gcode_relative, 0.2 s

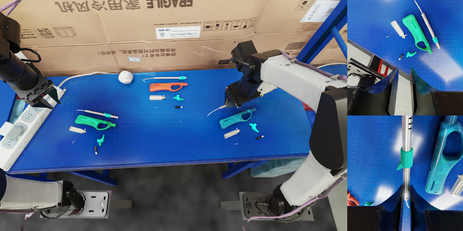R 337 -193 49, 12 -5 -99, -92 -38 -10, 8. L 270 357 189, 14 12 -98, 70 -71 1, 19. Camera 0 -5 702, 41 2 -91, 1 -100 -1

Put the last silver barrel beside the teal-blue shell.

T1 G91 G1 X-2.6 Y-0.5 Z-7.6 A-0.5 B1.1 C0.1 S0.0
T2 G91 G1 X0.0 Y0.0 Z0.0 A0.0 B0.0 C0.0 S17.7
